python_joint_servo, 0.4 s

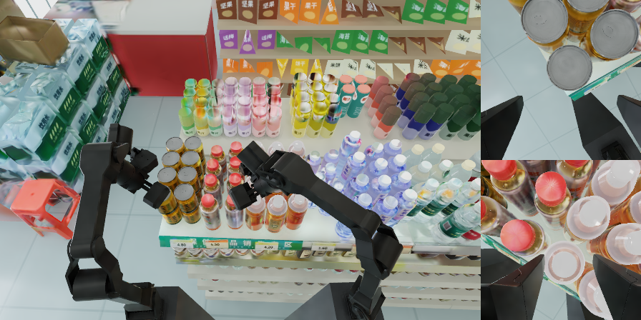R joints 48 104 106 -69 6 18, 291 -13 220, 33 22 -92, 49 -87 -3, 45. L joints 2 88 97 -89 6 35, 286 304 242, 19 -10 -98, -55 -84 -2, 86. Camera -99 26 943, 57 1 -82, -2 -100 -2
right.servo_j([0.838, 1.814, 1.849, -1.213, 0.106, 0.312])
right.gripper.move(0.045)
left.servo_j([0.037, 1.535, 1.693, -1.545, 0.109, 0.611])
left.gripper.move(0.086)

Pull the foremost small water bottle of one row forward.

right.servo_j([0.665, 1.741, 1.780, -1.317, 0.261, 0.727])
right.gripper.move(0.047)
left.servo_j([0.121, 1.392, 1.565, -1.438, 0.202, 0.512])
